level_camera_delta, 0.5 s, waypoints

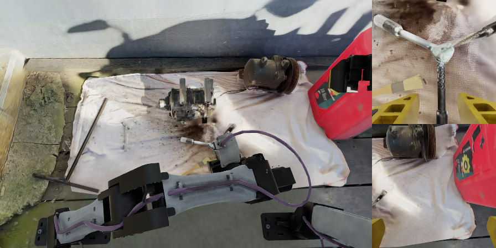R 358 395 269, 1 88 47, 100 0 -2, 94. L 102 669 173, -21 79 58, 95 3 32, 36. Camera 710, 0 92 40, 100 0 0

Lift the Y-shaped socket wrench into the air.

L503537501499501499499
